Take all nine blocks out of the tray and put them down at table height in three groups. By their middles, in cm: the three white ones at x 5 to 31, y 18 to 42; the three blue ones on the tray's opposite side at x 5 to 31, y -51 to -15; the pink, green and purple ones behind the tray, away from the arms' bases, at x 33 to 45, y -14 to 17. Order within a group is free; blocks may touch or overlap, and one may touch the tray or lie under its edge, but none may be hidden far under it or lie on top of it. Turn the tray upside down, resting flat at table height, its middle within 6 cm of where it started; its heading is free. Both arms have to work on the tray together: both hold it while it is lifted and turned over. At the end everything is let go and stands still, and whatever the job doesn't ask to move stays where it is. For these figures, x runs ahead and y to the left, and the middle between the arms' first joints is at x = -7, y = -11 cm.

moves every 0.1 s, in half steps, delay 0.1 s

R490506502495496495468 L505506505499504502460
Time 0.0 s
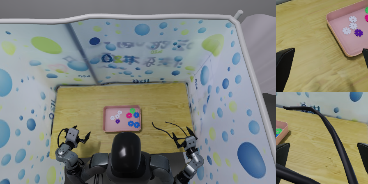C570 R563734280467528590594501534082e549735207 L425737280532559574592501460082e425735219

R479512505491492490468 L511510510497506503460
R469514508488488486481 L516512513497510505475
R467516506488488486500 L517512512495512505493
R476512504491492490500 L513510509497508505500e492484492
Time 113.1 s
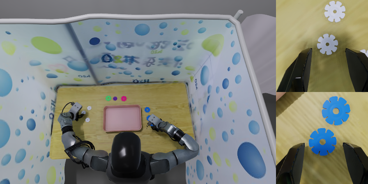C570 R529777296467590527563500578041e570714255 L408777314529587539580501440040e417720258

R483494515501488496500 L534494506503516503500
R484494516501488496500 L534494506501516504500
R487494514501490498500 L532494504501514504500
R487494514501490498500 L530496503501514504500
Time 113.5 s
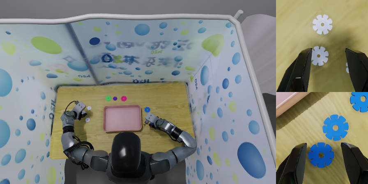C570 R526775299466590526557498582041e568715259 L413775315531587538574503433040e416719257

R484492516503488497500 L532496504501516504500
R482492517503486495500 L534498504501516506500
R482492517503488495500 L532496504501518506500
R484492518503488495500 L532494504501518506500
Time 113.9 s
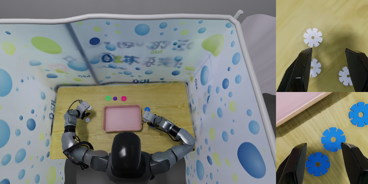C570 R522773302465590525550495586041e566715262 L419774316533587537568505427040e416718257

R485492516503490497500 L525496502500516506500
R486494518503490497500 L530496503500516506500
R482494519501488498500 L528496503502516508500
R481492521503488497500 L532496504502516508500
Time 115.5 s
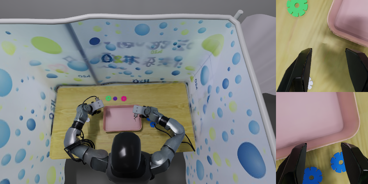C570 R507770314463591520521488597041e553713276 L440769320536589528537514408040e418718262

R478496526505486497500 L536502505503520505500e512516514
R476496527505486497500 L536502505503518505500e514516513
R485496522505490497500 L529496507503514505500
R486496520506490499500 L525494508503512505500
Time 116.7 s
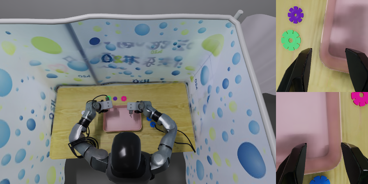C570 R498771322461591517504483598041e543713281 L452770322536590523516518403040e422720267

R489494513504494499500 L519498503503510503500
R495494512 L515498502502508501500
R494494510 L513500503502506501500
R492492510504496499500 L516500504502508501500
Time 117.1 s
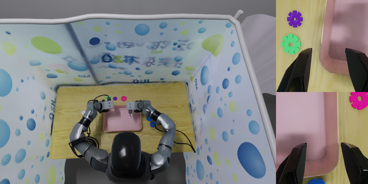C570 R497771322461591517502482598041e542713281 L453770322536591522514518403040e423720268

R493494512503496497500 L517500504502508501500
R493494512503494497500 L516500504502508501500
R492494510504496499500 L516500504502508501500
R493494512504496499500 L516498506502508501500
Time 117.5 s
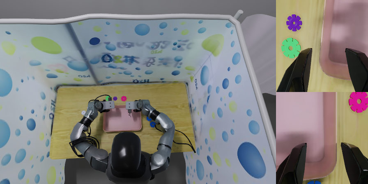C570 R496771323461591516499482598041e540713282 L455770322537591521511518402040e424721269

R492494510504496499500 L514498505502506501500
R492496510504496499500 L514500505503506503500
R492494510504496499500 L516500504503508503500
R492494510504494499500 L517500504502508501500
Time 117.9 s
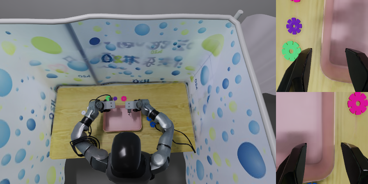C570 R495771324461591516498482598041e539713282 L456770322536591520509519402040e424721269

R493494512504496499500 L516500504502508501500
R493494512504496499500 L516500504502508501500
R494494510 L511498503502506501500
R498494507 L509498504
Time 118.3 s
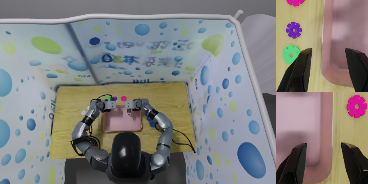C570 R494771325461591516496481598041e538714282 L457770323536591520507519402040e425721270

R498494507 L509498504
R497494505 L507498504
R497494505 L509498502
R499494504 L505498503
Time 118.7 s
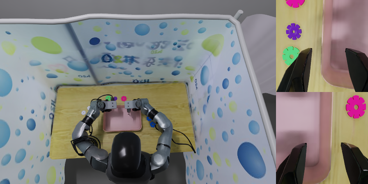C570 R494771325461591516496481598041e538713282 L458770323536591520506519402040e425721270

R499496504 L504498501
hold
hold
hold
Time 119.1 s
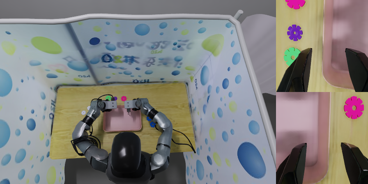C570 R494771325461591517495480598041e537713282 L458770323536591520505519402040e426721271

hold
R501512504 L501510504
R500522506 L501522506
R502530508 L498530509
R504532509 L496530509
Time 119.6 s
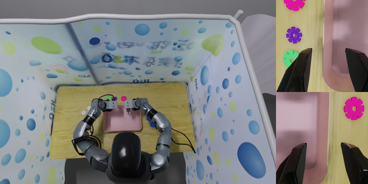C570 R493773326461590517495480598041e535715282 L459773324537591520504520402040e427723271

R506530509 L494530508
R506526507 L493528506
R505524505 L495524505
R505524505 L497522503
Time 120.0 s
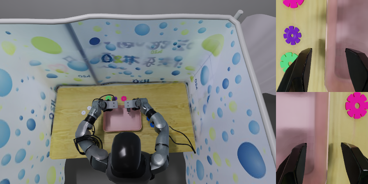C570 R493777328461590517495479598041e532717282 L459777325537591520504520402040e429724272

R505522505 L497520503
R507516502 L497514503
R506514500 L496514501
R506516499 L496514501
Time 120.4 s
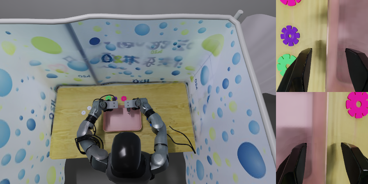C570 R493779329460590517495479598041e529719282 L459779326537591520505520402040e430725273

R503518497 L497516503
R506514499 L496512501
R505510497500502498460 L496508499500500500460
R505508497500502498460 L498504499500500500460
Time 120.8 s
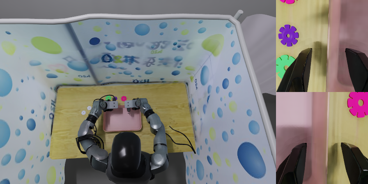C570 R493781329461590517496479598025e528719281 L459781326537591520504520402025e431726273

R503506497500500498475 L498504499500500502476
R501506498500500498486 L495504497500500502487
R501506498500500498486 L496504499500500502487
R500506498500500498486 L498504499500500500487
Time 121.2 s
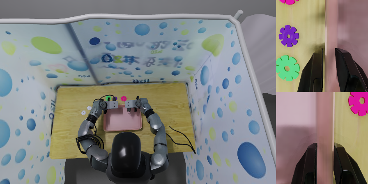C570 R494781329461591517495480598015e528719281 L459781326537591520504520402014e431726273

R501494498 L498492499
R502482500 L498480499
R501472498 L497470497
R502478500 L498476499
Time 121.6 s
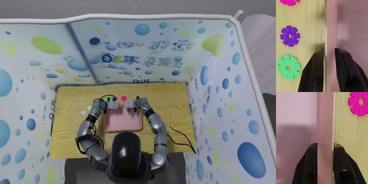C570 R494779328462591516494480598013e529718282 L459779326536591520503521402013e430725273

R502486501 L498486500
R503494503 L497492503
R503496503 L497494503
R503496503 L497494503
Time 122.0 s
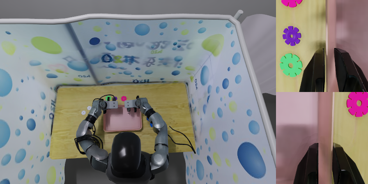C570 R494778328462591516494480598012e531717282 L459778326536591520502520402012e429725272

R503496503 L497494503
R503496503 L497494503
R503498503 L497496503
R503498503 L499496502
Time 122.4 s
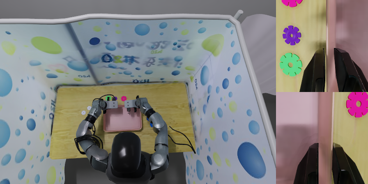C570 R494777328462591516494480598012e531717282 L459777325536591519503519402011e429724272

R503498503 L499498502
hold
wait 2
R502488500502502501490 L500488500
R502476500 L500476500504500501490
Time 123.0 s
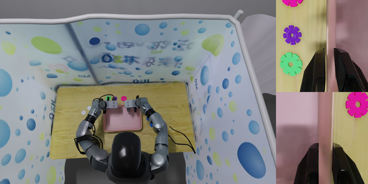C570 R494777328461591516495480598011e532716282 L459776326537591520503520402011e429724272

R500470498504500501490 L500468498
R499468496504500499491 L499468496502500501491
R499468496506500499492 L500468494502500501492
R499468496504500499493 L500468494502500501493
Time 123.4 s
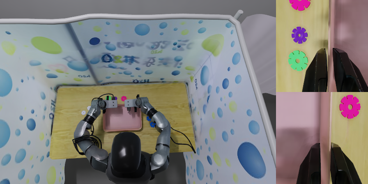C570 R494771328460590518495478597007e536713283 L459770326537590522504523403007e427722271

R499468496504500499494 L500468494502500501494
R500480498504500499495 L501480496500500500495
R501480498508500498500 L503480495506500500500
R501474498512500499500 L503474495511500501500
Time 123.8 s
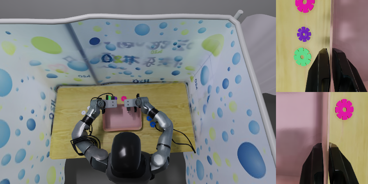C570 R494766327460590520495476597004e539711283 L459766325536590524504525403004e425719270

R501468498516500500500 L503468495515500500500
R500468498516498500498 L503468495515500500498
R499468496515498500498 L503468495515500500498
R500478494508500498498 L502478493508500500498
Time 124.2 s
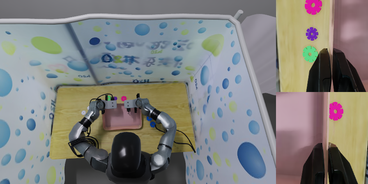C570 R494760328460586530495465594003e543708282 L459760325535587534505535406003e422718268

R500476494512500499498 L502476493511500501498
R503472495516500500498 L502472493516500500498
R500466494520498499498 L504466493521500501498
R500470494518498500498 L502470493519500501498
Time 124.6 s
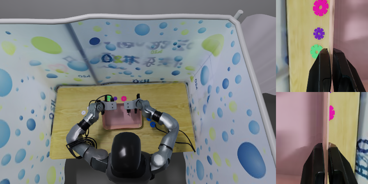C570 R494756327459583538495456590003e546707281 L459755324535584543505544410003e420716265

R501468496521498501498e518504491 L502468493521500501498
R501466496523498500498e518508489 L504466491523500500498
R501462496527498501498 L502464493525500502498
R501470498521498501498 L505470495521500501498e492504484
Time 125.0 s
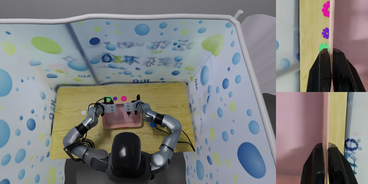C570 R494750326458576549495444583003e549707279 L459750323534577554506556417003e417715261

R501472498523498500498 L504472493523500502498e493506481
R501468498527498501498 L500468494528500503498
R501464498532498502498 L503464495532500502498
R501464496535498501498 L502464493534498504498
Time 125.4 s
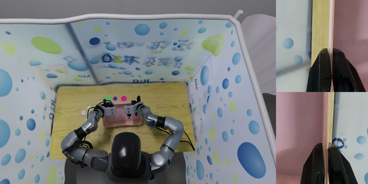C570 R494745325457568559494433574003e551707278 L459745322533569565506567426003e415715257

R500464494540498502498 L501464489538498505498
R499472496530498503498 L502472491530498505498
R499476494532496502498 L502474491532498504498
R500476494540496502498 L503474489538498505498
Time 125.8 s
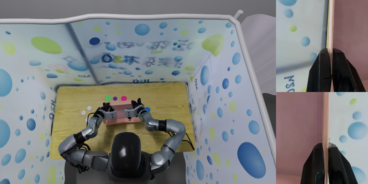C570 R494741325455555570495420559003e554709276 L459741320530555578506580441003e414714252

R499478488547496505498 L502478483547498505498
R499480488549496504498 L504480483549498506498
R501482487549496504498 L504482483549498506498
R502484485547496505498 L503484481547496507498
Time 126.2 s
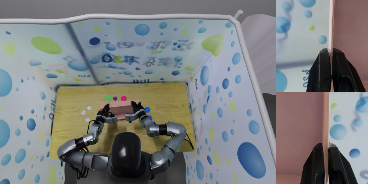C570 R494738323451532581497406534003e555713274 L459738317527533591504594465003e413716248

R501490481545496505498 L504490476545496507498
R499494480545496505498 L502494477545496507498
R499502478547496505498 L502502475547496507498e513552470
R498506476547496505498 L501506473547496507498e516556465
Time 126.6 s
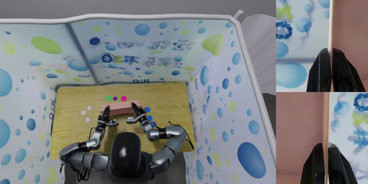C570 R494737320449507586500400508003e555719271 L459737314524508597501600491003e414722245

R500512475545496505498 L503510472548498509498
R500512475545498505498 L503510472546498509498
R500512482530498503498e494540475 L503510479531500507498
R500516482528498503498e492538475 L503514479528500505498
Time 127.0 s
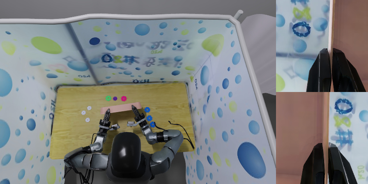C570 R494739316448483584504402483003e554727268 L459739310523484596497599517003e417730241

R501518479530498505498 L504516476530500505498
R501522481526498504498 L504520476528498503498
R500516485519500501498 L505514480519500503498
R501512487513500501498 L504510484515500502498
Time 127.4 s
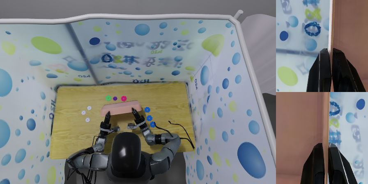C570 R494741313448468579507406467003e552733264 L460742307523469592494594533003e420735239

R503514481513500501498 L507514478513500503498
R504518474515500500498 L509516469515500502498
R504520468515500502498 L508518465517500502498
R503518472513500501498 L507516469513500501498
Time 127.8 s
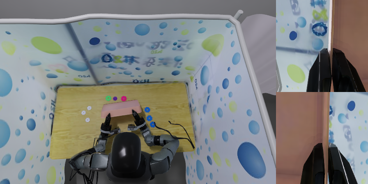C570 R495743310449459576508410457003e550735262 L460743304524460589493590542003e422737238

R504520474500500500514 L507518469502500500514
R503524472489500499507 L509520469491500498507
R500526467483498498500 L514526466483504496500
R491520465482494502500 L517526469482504494500
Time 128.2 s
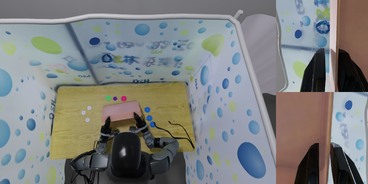C570 R497746307450460577505410457010e551737259 L460746300522461589491590542009e423738235

R492526467478494501500 L517526469480504493500
R492532467473496499500 L517530469476504494505
R492538467470496497500 L517534469471504493500
R493540465462496495522 L516534465465504492522
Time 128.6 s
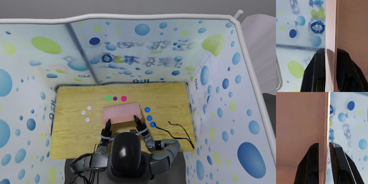C570 R497747303449465579506407463013e553737257 L460748296522467592493593535013e422737233

R495542462455496495521 L517534463459504492520
R493528463460494498518 L516526465463504491517
R490524467463492501509 L518524473467506492508e494486477
R489526472465488499511 L515528476467506492511
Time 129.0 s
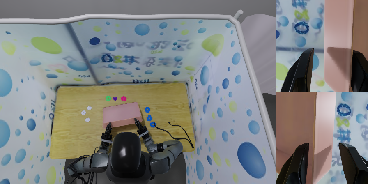C570 R499753299448486584500401484039e556735256 L461753292522487597495599515039e421734230

R487528474465486500508 L516526480469508491508
R485530475463484501507e519484495 L514528482467508490508
R485536475461482501500 L512536481464508488500
R486532477461482501505 L512540481462508487505
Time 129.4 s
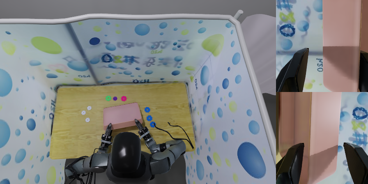C570 R500758298443503582497400502049e559731257 L461757291525501597498600499050e419731229

R484532477462482503500 L512540481462508489500
R484524477470486503500 L512530483471506491500
R482524478472488505500 L512530483473504490500
R484526479472488503500 L510532483471504491500
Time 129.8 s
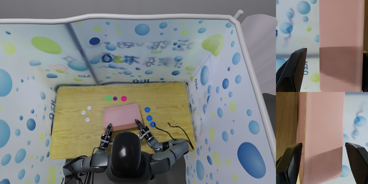C570 R499762297437515577496401516052e562727258 L462761290528514595501599485053e417728230

R486528479472488503500 L510532483471506491500
R487526481472488503506 L511530485471504491505
R487526483474490502506 L513528484473504490505
R489524482474492502500 L513526484475504490500
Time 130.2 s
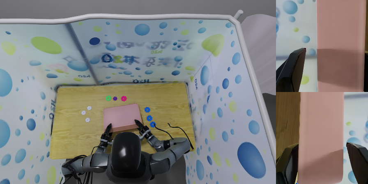C570 R499766297434524571495404528057e563725259 L461765290530526592503596472057e416727231

R489524482476492502500 L513524484477504491500
R489518482482494500500 L513518484482502492500
R488516484484494500507 L513516484482502492507
R490516484482496500507 L513518484482502492507
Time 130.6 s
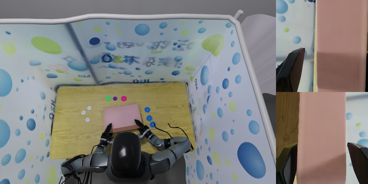C570 R499768296433531568493407536060e563724260 L461768290531532589504594465061e415726232

R488516484482496502500 L513520484480502493500e501500489
R490516484482496502500 L513518484482502492500e501500487
R488514484482494502500 L511516485482502492500
R488512484484494502500 L513514486484504492500
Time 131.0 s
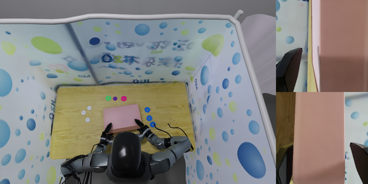C570 R499770296433536565493410542063e563723261 L461769290532537587505591459064e415726232

R490512484486496501500 L513514484484502494500
R490512484486496501510 L513514484486502493510
R490512486485496500510 L513514484484502494510
R488512486485496500505 L513516484484502494505
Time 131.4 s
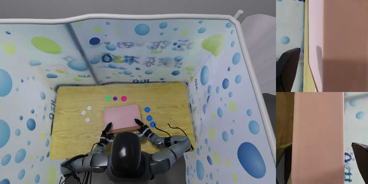C570 R499772297433539563492412547072e563722261 L461771290532542585506589454073e415725232

R488512486484496500500 L511516485484502494500
R488512484484496502500 L513516484484502494500
R488512484484496502500 L513516486484502494500
R490512484484496502500 L511516487484502494500
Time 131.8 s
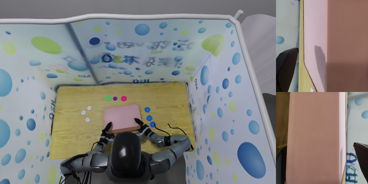C570 R499773297434543561491415552072e563722262 L461772290532546583507586450074e415725233

R488512484484496502500 L511516485484502494500
R488510484488496501500 L512514483484502494500
R488506484492496502500 L512512483488502495500
R488504484492494502500 L513508484491502496500
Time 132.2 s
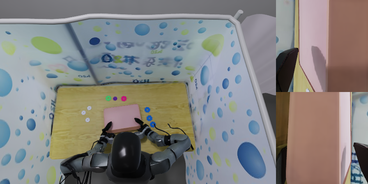C570 R499774297434546559491417555072e563722262 L461773290533549581508584446074e415725234

R488504484492496502500 L513508484493502496500
R487504483493496504500 L513508484493502496500
R487504483495496503500 L512508483493502496500
R490502486497496503500 L511506485493502496500
